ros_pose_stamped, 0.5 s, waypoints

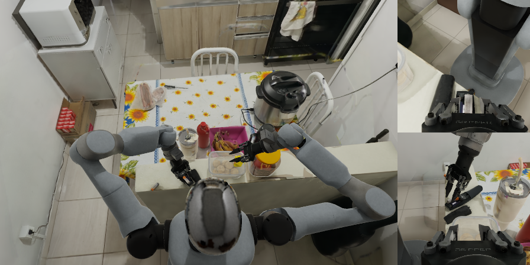R 339 -134 204, 6 74 -67, 100 -9 0, 35. L 298 82 47, -40 -28 -87, -57 82 0, 34. Camera -128 30 1229, 51 -2 -86, -7 -100 -2
right_pose: {position: {x: 0.3387, y: -0.1341, z: 0.2038}, orientation: {x: -0.674, y: -0.618, z: -0.298, w: 0.273}}
right_gripper: {position: 0.0351}
left_pose: {position: {x: 0.2982, y: 0.0820, z: 0.0474}, orientation: {x: 0.288, y: -0.924, z: 0.075, w: 0.242}}
left_gripper: {position: 0.0339}

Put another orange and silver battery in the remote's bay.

right_pose: {position: {x: 0.3389, y: -0.1339, z: 0.2036}, orientation: {x: -0.674, y: -0.618, z: -0.298, w: 0.273}}
right_gripper: {position: 0.0348}
left_pose: {position: {x: 0.2992, y: 0.0933, z: 0.0669}, orientation: {x: 0.261, y: -0.938, z: 0.073, w: 0.217}}
left_gripper: {position: 0.0353}
